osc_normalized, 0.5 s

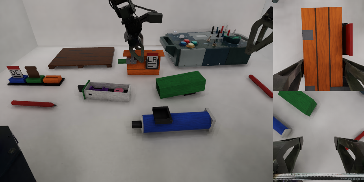R 291 -276 162, 9 29 -95, 66 -73 -16, 67. L 460 14 68, 0 -34 -94, -100 2 0, 57. Camera -111 29 324, 80 1 -60, 0 -100 -1

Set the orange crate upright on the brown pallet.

[0.000, 0.000, 0.000, 0.000, 0.000, 0.000, -1.00, 0.027, 0.043, 0.214, 0.003, 0.005, 0.210, -0.30]
